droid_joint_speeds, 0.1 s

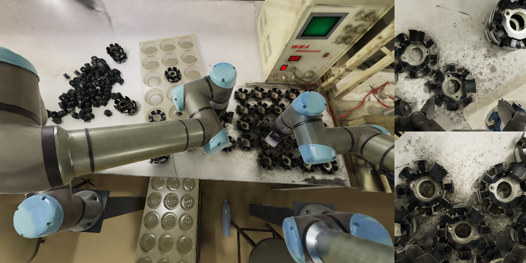R joints 97 -92 138 -136 -90 49, 335 -298 43, -1 1 -100, 65 76 0, 87. L joints 26 -59 90 -121 -90 -46, 408 -54 69, 0 0 -100, 29 96 0, 87. Camera 83 -1 745, 37 3 -93, 6 -100 -1

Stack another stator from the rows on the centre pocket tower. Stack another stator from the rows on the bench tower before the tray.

[0.00, -0.01, -0.01, 0.00, 0.01, 0.00, 0.00, -0.08, 0.08, 0.09, -0.21, -0.01, -0.13, 0.00]
